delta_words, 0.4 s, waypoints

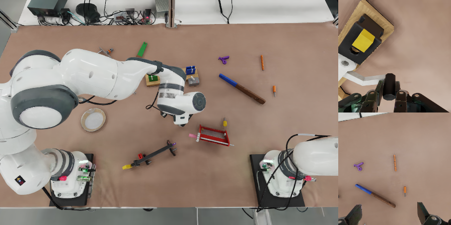R 567 423 623, 6 100 5, 99 -5 -14, 85. L -36 865 355, -40 87 30, -59 1 -81, 20. Camera 934, -1 94 35, 100 1 0

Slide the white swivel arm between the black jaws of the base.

L right 2 down 1 tipaway 0 close 20
